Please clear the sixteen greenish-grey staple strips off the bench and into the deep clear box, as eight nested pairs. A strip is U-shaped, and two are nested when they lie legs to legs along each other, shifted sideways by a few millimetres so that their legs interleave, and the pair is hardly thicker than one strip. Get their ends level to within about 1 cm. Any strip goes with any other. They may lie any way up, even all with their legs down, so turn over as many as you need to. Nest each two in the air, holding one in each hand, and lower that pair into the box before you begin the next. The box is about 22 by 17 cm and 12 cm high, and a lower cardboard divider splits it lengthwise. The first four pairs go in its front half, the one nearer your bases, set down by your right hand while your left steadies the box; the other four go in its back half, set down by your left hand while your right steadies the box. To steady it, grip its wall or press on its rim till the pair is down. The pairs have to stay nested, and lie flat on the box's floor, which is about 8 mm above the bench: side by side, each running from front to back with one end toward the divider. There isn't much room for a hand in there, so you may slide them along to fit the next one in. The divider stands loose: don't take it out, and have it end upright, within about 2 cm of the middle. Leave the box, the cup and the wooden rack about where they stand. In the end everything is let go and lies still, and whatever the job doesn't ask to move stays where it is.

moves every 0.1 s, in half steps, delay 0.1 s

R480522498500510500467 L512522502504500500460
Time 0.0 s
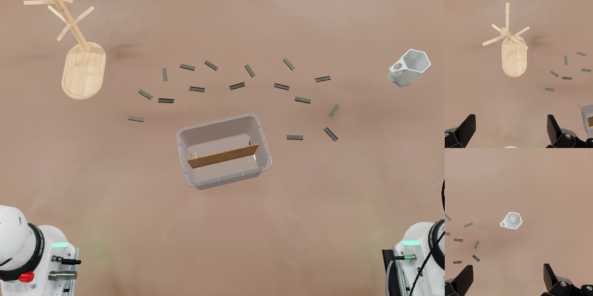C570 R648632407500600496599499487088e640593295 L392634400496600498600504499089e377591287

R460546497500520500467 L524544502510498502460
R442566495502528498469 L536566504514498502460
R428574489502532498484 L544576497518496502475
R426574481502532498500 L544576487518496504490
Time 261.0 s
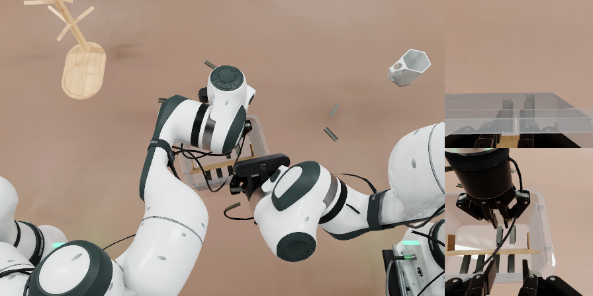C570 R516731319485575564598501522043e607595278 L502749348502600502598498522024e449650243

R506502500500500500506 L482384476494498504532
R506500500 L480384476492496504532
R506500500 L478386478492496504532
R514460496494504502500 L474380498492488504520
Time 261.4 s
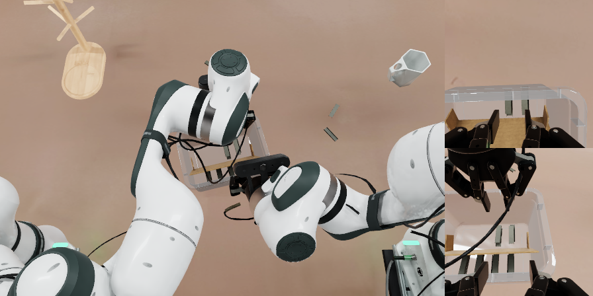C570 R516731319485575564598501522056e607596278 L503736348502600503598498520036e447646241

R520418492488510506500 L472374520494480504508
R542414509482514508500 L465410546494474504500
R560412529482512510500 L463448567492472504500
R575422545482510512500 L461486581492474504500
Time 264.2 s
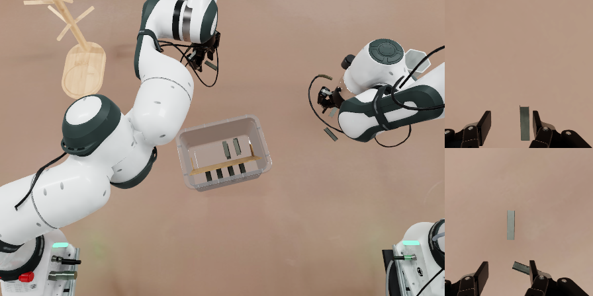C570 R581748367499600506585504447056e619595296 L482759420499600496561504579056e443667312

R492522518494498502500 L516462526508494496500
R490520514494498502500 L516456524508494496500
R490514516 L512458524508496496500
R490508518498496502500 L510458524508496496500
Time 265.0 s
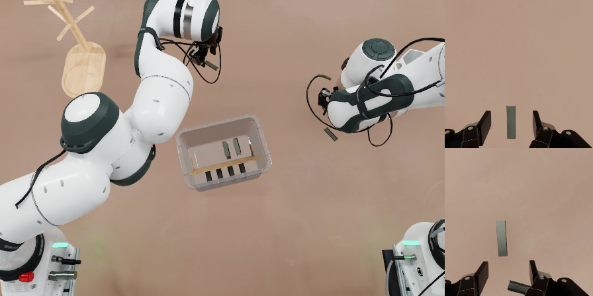C570 R584757369501600500581499442056e611600303 L485756424501600500559499581056e442667313

R488492514500492504500 L494500494
R486488514500492504500 L494506494
R484484512500492504500 L494508494
R482482512500492504500 L494504496
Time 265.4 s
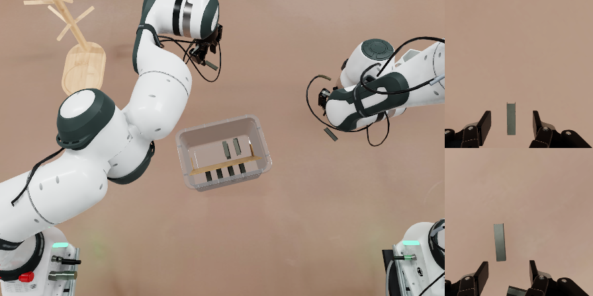C570 R584759369502600500581498441056e610601304 L485755423501600500559500581056e442665314

R482480510500492504500 L494500498
R484480510500492504500 L496498500
R486482508500492504500 L498498498
R490484504500494504500
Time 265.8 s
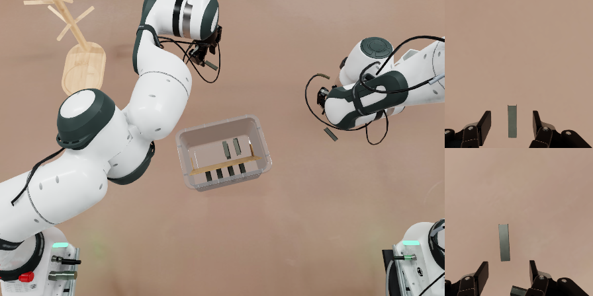C570 R583758370501600500582499443056e610601304 L484756423500600500559500581056e442665314

R494488498
R498490496
R500492494
R502492494
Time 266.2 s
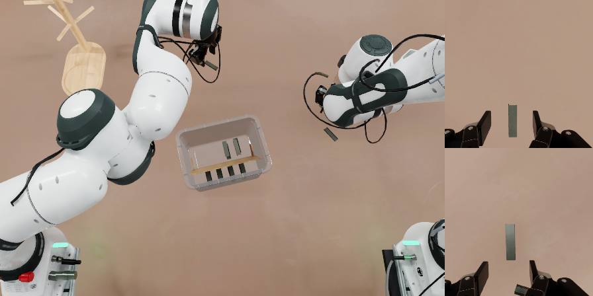C570 R582757371500600500583500445056e610601304 L484756423501600500559500581056e442665314

R502492494
R502492494
R502496494 L498498502
R504498494 L498498502
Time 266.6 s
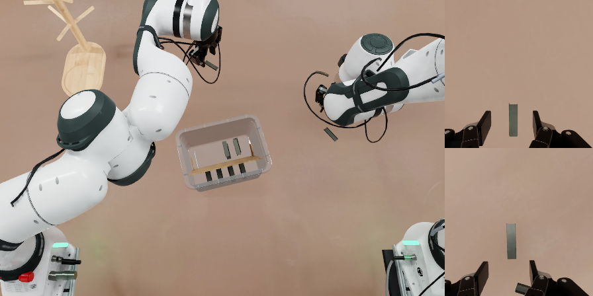C570 R582756371500600500583500445056e611601304 L484756423500600500559500581056e442665313

R504500494
R502502496
hold
hold
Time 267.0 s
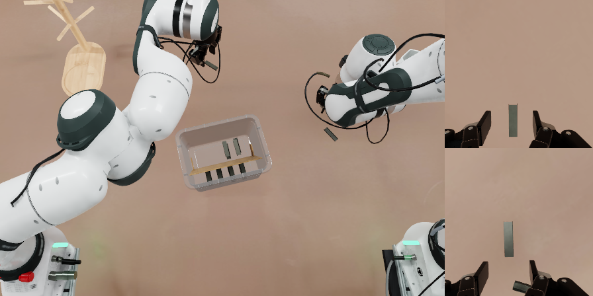C570 R582756370500600499583500444056e612600303 L484755423500600500559500581056e442664313

hold
R500500504
R500500504
R500500504
R500500504
R500506504 L494508504
R500510504 L488514508
R500512504 L488514508
R500516504 L488518510
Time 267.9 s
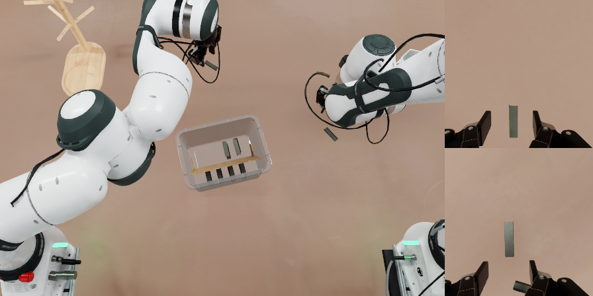C570 R582756370499600500583500444056e612600303 L484756423500600500559500581056e442664313

R500518504 L488522512
R500522504 L488524514
R502526504 L492528514
R502530504 L496530514
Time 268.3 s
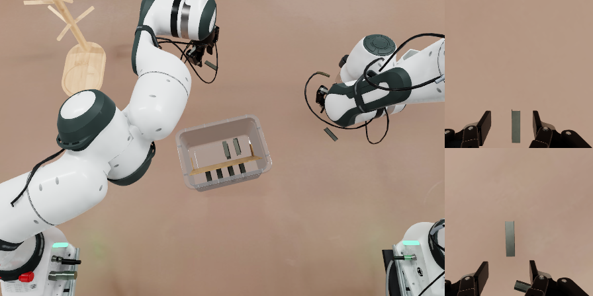C570 R582756370498600500583501444056e612601304 L482756423500600499559501581056e442665313

R504532504 L500530514
R504534504 L502528512
R502532506 L504526512
R502532506 L504522512e488508520
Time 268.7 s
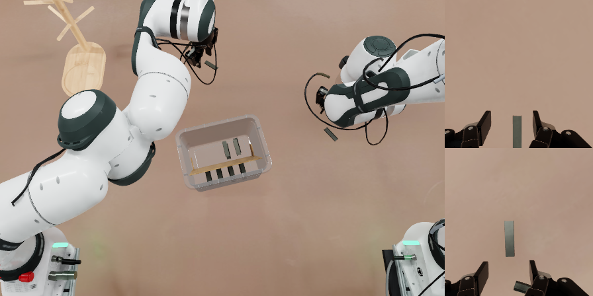C570 R582757370498600500583501444056e611601304 L481758423499600499559501581056e442665314

R502528506 L504520512e488506520
R502526506 L504518512
R502524508 L506510510
R502524508 L508502510
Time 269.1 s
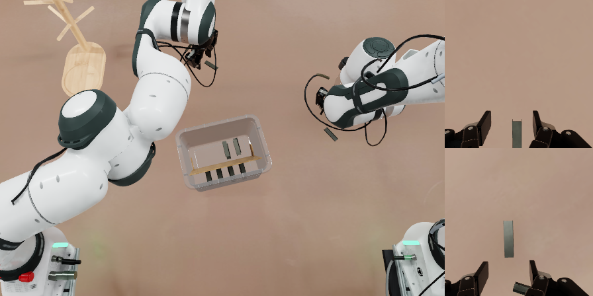C570 R582758370498600500583501444056e611601305 L480761424499600500559501581056e442666314

R502522508 L508500510
R498518508 L508498508
R496510508 L506498504
R496502508 L504500502
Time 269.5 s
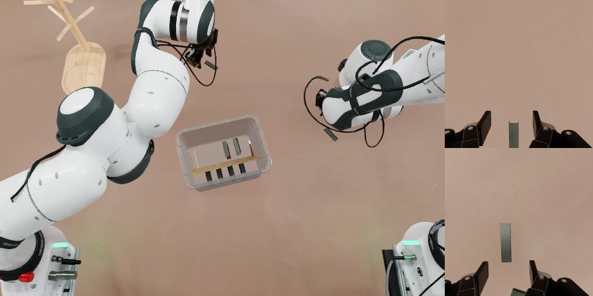C570 R583761370500600500583500445056e609603306 L481761425500600500559500581056e441666315

R496498504
R498494500
R500494498
R502494496
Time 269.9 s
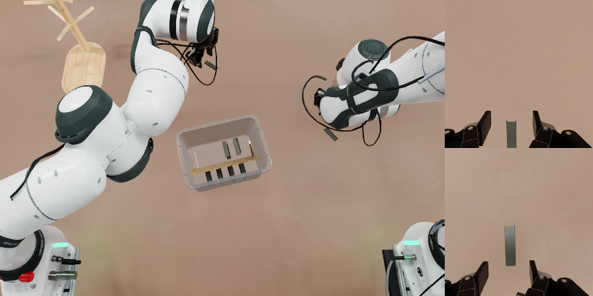C570 R582761371500600500583500445056e608604307 L482761425501600500559500580056e440666316

R502494496
R502494496
R502494496
R502494496
R502494496
R502496496
R502496496
R502496496
R500496496
R500494496
R500494496
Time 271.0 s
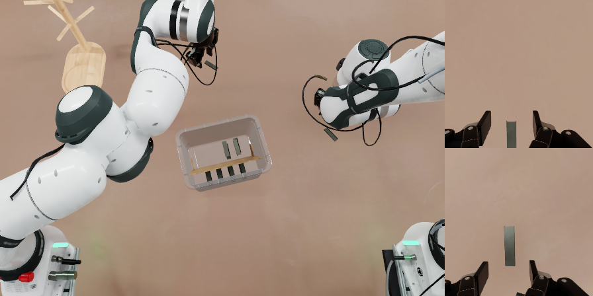C570 R582761371500600500583500444056e608604307 L482761425501600500559500581056e440666316

R500496496
R502498496
R502500496
hold
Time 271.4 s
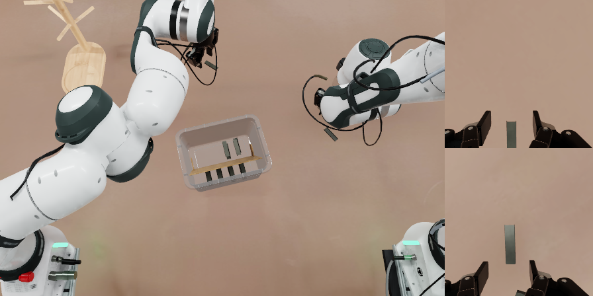C570 R582761371499600500583500444056e609603307 L482761425501600500559500581056e440666316

hold
hold
hold
hold
R500500502502500500460 L498500500500500502460
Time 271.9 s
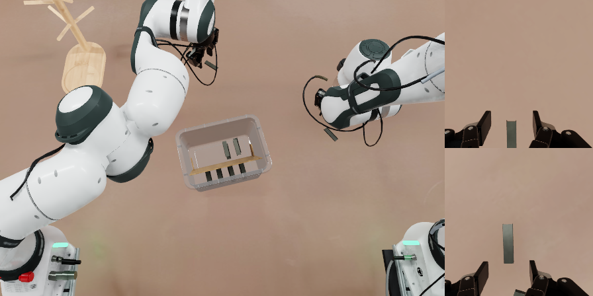C570 R582761371500600499583500444056e609603307 L482761425501600500559500581056e441666316

R500500502502500500460 L498500500500500502460
R500500502502500500460 L498500500500500502460
R500500502502500500461 L500500500500500500460
R500500502502500500476 L500500500500500500475
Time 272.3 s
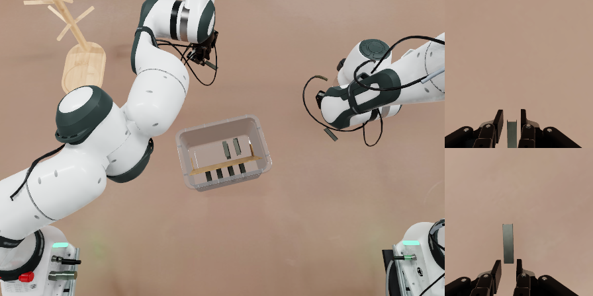C570 R582761371500600500583500444018e609603307 L481761425500600500559500581021e441666316

R500500502502500500486 L500500500500500500485
R500500500500500500486 L500500500500500500487
R500500500500500500486 L500500500500500500487
L500500498498500500487
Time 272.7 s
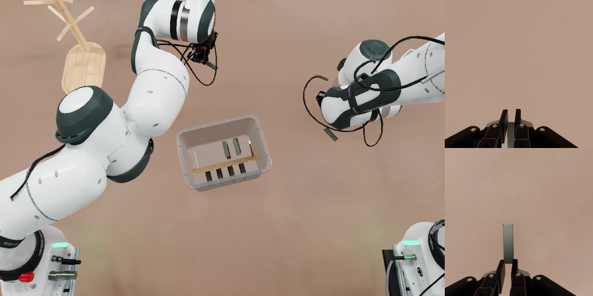C570 R582761371499600500583501444013e609603307 L481761425500600500559500581013e441666316

hold
hold
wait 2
R494464498502500502490 L502466496496506490490
R490428496502498506490 L502432494492512482490
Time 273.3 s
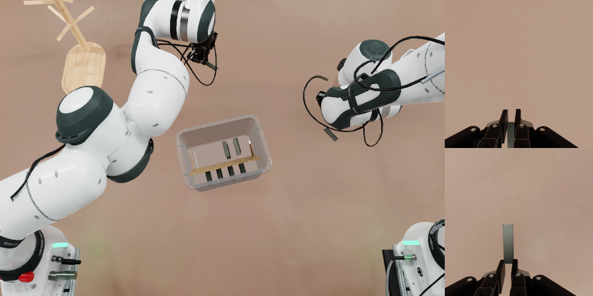C570 R582761371499600500583501444013e610603306 L481761425500600500559501581013e441665316

R472400486504498510490 L504408480488520470490
R458384473504498512490 L506392464483526458490
R443388459506498514490 L509394446481528448490
R431398451506500514490 L509402430481528444490
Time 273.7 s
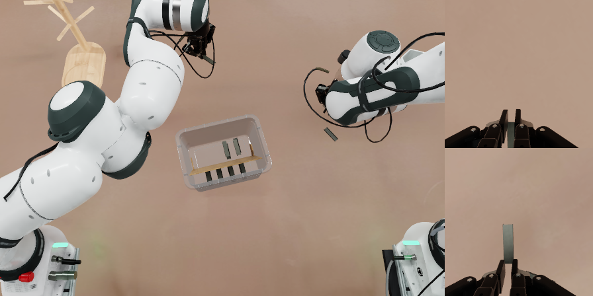C570 R577749371494600503584507447013e615598299 L480751424507600496565499576013e440659315

R425414447506500514490 L513416414483528440490
R419424447506500514490 L517426402485528440490
R415430451506500512490 L519430394487528438490
R413430453506500512490 L519428394487528438490
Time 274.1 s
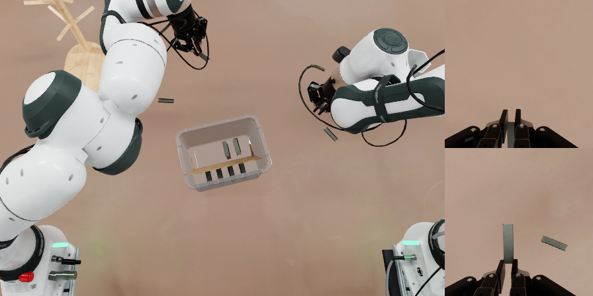C570 R565735364485599507584517449013e624592289 L478739417527595486574489567013e438646313

R411430457508502512490 L519426394489526438490
R411428459508502514490 L519422398491526436490
R417432461508502514490 L521422406495524438490
R420436465508502512490 L521426410497522440490
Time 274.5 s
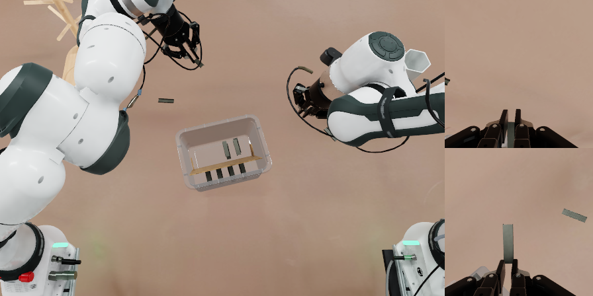C570 R551725357477597510583525451013e629591284 L477730405546585476577475558013e435634309

R436450471506502510490 L523436424499516448490
R436452473506502510490 L523438426501514448490
R434450475506502510490 L523438426501514448490
R438454477506504510490 L523442434503514452490
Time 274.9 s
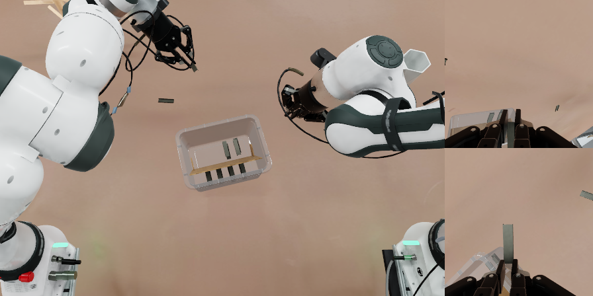C570 R541717352471595512583531453013e632590280 L476723396560574469576461553013e430625307

R430450475506504510490 L519440432503514450490
R424446475506504510490 L515436432503512448490
R430450479506504510490 L515440438503510452490
R426448479506502510490 L511438438505510450490e460454487
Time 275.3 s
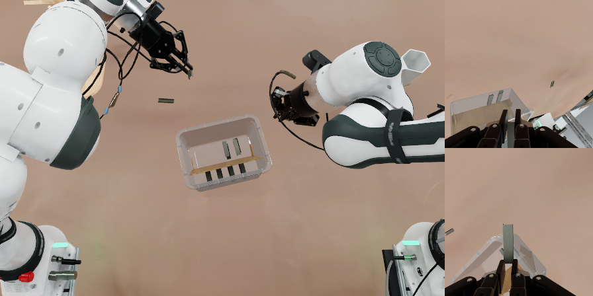C570 R533710347465593515581537455013e633590277 L475718387569563465571449548013e426620306

R424446479506502510490 L511434436505510446490e458456489
R430450481506502508490 L511438444505508450490
R426448479506502510490 L503438444507506448490
R422446477506502510490 L499436442507506446490
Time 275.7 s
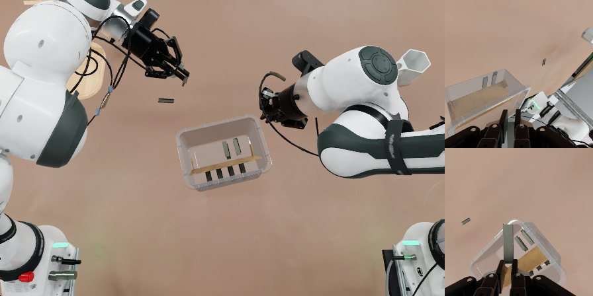C570 R524703343460590517579543457013e634589275 L473712379577550460564437545013e422616305

R428452479506502508490 L501438448507504450490
R424450477506502510490 L501436446507502448490
R422446477506504510490 L501434444509502446490
R430452483504504510490 L505438448509502450490
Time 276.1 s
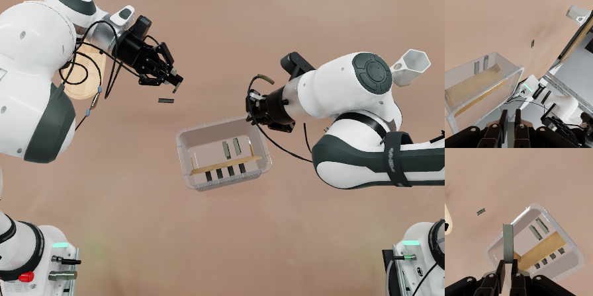C570 R514696339455587519577549459013e633589274 L470707371583536458553426542013e419613305

R426450483504504510490 L503438446509500448490
R424448483506504510490 L501436444509500446490
R428454487506504508490 L503438450509498450490
R424454485506504508490 L501438448509496450490
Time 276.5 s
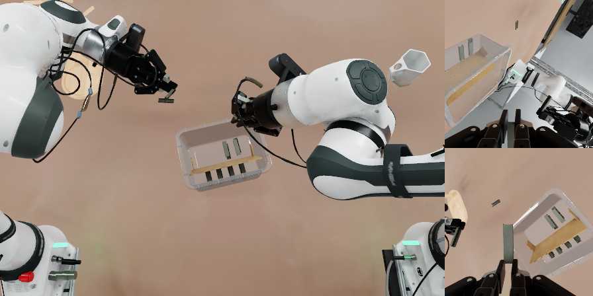C570 R505688334450584522575554462013e633589272 L467702363587520456539417539013e415610305

R418454485506502510490 L499434446509496448490
R424460489504504510490 L501438452509496452490e472482500
R418460487504504510490 L499438450509494450490
R412460485504504510490 L497438448509492448490
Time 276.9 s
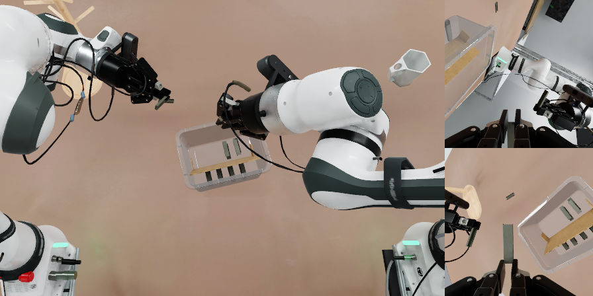C570 R497680329446580524572560464013e632589271 L465696355589505455524410538013e413609306

R414466489502502510490 L497442454509492452490
R406464487502502512490 L495442452509490450490
R400464487502502512490 L493438450509488448490
R406470491500502510490 L495440456509488452490
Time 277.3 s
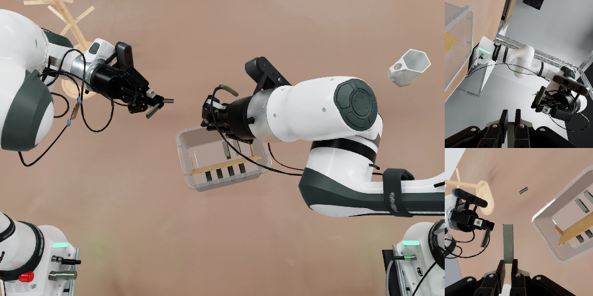C570 R489673325442576527569564468013e630590270 L462691347589489456506407536013e412609307

R396464487500502512490 L491432454507486450490
R388456482502502514490 L485422452509486446490
R378448478502502516490 L478408470509482440490
R372444474502502518490 L472402488509480438490
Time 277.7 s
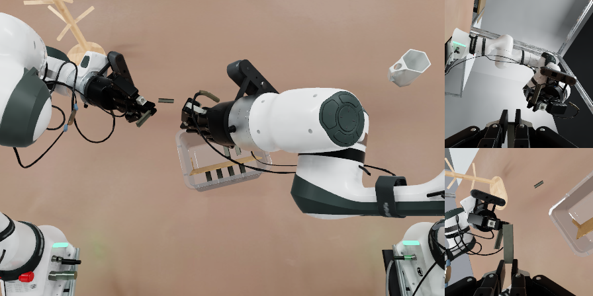C570 R479665320437572530566569471013e626590272 L458684340586471457486407535013e410610309

R374450482500500518490 L476406514507480442490
R382460492500502514490 L484418530507480448490e492514528
R394472503498502512490 L492434534505482456490e500518526
R414484509496504508490 L500458526506486466490
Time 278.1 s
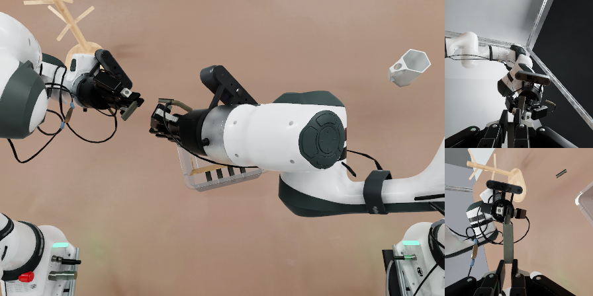C570 R466656315432565532561576476013e621591275 L453671341579451463461413532013e408610311

R424498519494504506490 L512468512506490474490
R432510525494504506490 L518474502506492478490
R438516527494504504490 L520472496506492482490
R442518527494504504490 L520472494504492482490
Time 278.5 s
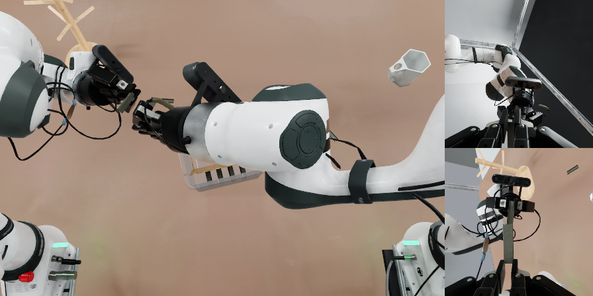C570 R460654316430563532559577477013e616593279 L453667342575444465452417530013e408611312

R446518527494504504490 L518470492504492484490
R448516525494504504490 L518468490504492484490
R450516527494504504490 L520466488504492484490
R452514527496506504490 L520464486504492484490
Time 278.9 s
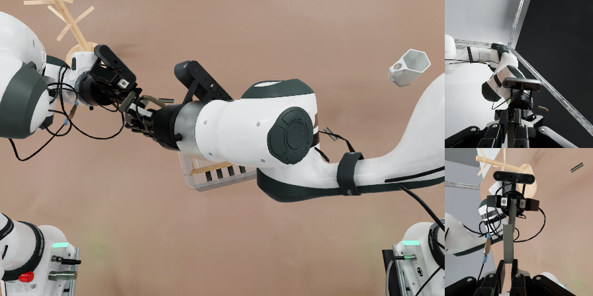C570 R456655317429563532559578477013e613594282 L454665342574442466450419530013e409611312

R454514525496506504490 L520464486504492484490
R460514521494506504490 L516468486504492486490
R464514518494504504490 L514472488504490488490
R468512518494504504490 L512476490504490490490
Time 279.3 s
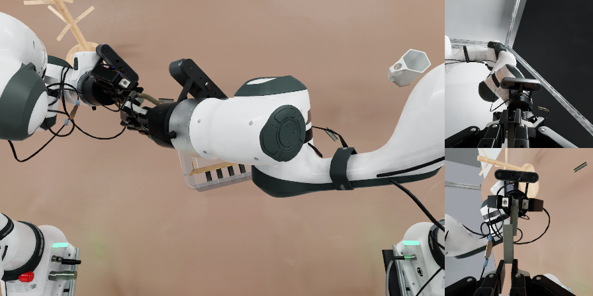C570 R454656318429562532558578477013e611595284 L455663341572440465448420530013e409610311

R470512516494504502490 L512478492504490490490
R470510516494504504490 L512478492504492490490
R470512516494504502490 L514480492504492490490
R472512516496504502490 L512482492502494492490
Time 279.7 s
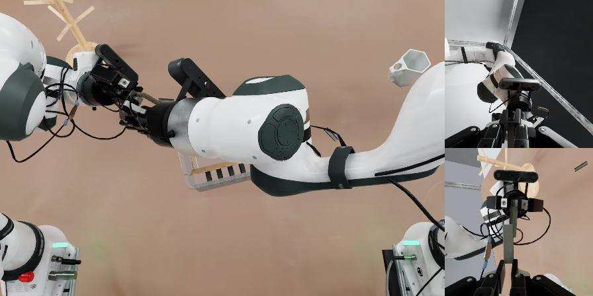C570 R453656319429562532558578477013e610595285 L455662341572439466446421528013e408610311

R476510512 L510488494502496496490
R484506506 L506494498
R494502502
L502504502
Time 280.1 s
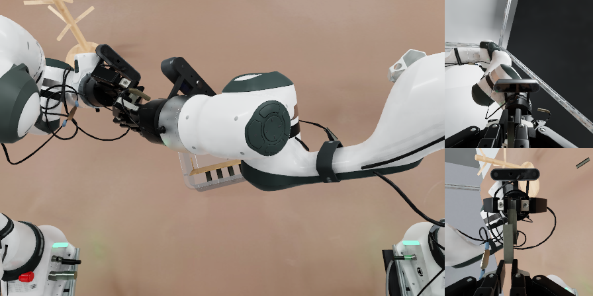C570 R449658321429562532557578474013e607597288 L456660340570437467443422526013e407608309

R508494498 L500506502
R508494498 L500506502
R510496498 L500504502
R510496500
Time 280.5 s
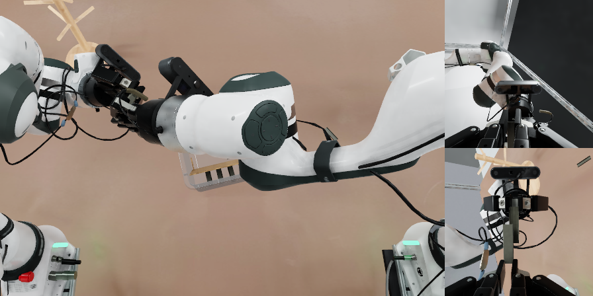C570 R449658320429562532557578474013e607597288 L457660340571438467443422526013e407608309

R510496500
R510496500
R510496500
R510498500
R510500500
R508502500
R508504500
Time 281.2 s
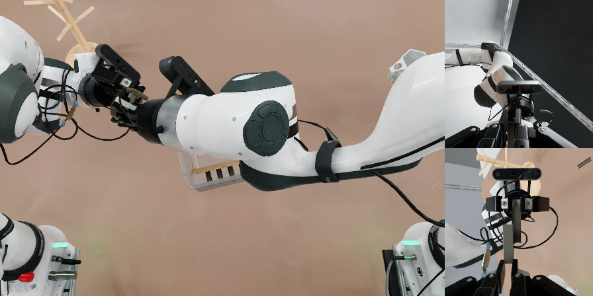C570 R449657321429562532557578475013e607597288 L457660340571438467443422526013e407608309

R504504500
hold
hold
hold
